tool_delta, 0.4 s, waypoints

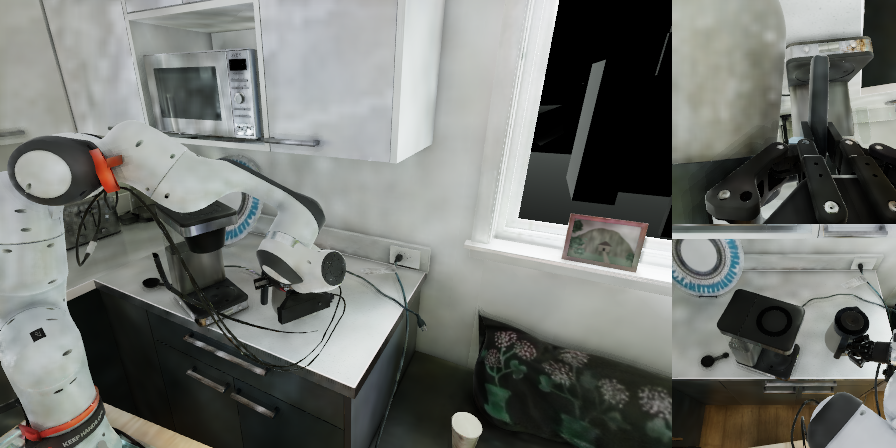R -202 507 857, -57 47 68, -79 -8 -61, 18. Camera 693, -1 37 93, 100 1 0

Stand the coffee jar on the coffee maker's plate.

R500526507445504468482
